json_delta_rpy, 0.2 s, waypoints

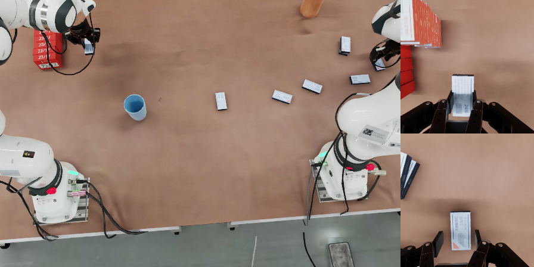R 408 -796 32, 0 0 -100, 14 -99 0, 58. L 541 415 87, 1 3 -100, 5 -100 -3, 35. Camera -277 4 1184, 34 -2 -94, -8 -100 -1

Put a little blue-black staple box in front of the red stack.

{"right": {"position": {"x": 0.6, "y": -0.3, "z": -0.2}}, "left": {"position": {"x": 15.2, "y": 58.7, "z": -29.0}, "rotation": {"roll": -1.9, "pitch": 0.5, "yaw": -0.5}, "grip": 0.00}}
